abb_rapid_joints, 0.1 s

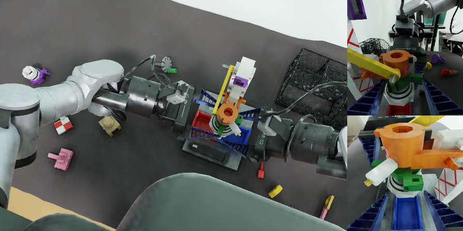R joints -43 -28 33 -48 69 -68 -14, 398 -24 68, -1 91 -42, 100 1 0, 72. L joints -47 38 -71 -49 -3 -62 43, 387 10 121, 10 -99 -10, -99 -10 1, 70. Camera 114 21 892, 30 12 -95, 36 -93 0
T_ROB_R: MoveAbsJ [-42.7,-27.9,32.7,-47.5,69.3,-68.0,-13.8], vmax, fine, tool0;
T_ROB_R: g_MoveTo 71.7;
T_ROB_L: MoveAbsJ [-46.6,38.1,-70.9,-49.0,-3.1,-61.5,43.0], vmax, fine, tool0;
T_ROB_L: g_MoveTo 69.7;

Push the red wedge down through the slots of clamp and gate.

T_ROB_R: MoveAbsJ [-37.3,-32.9,30.1,-57.0,68.0,-65.7,-12.4], vmax, fine, tool0;
T_ROB_R: g_MoveTo 32.1;
T_ROB_L: g_MoveTo 63.9;
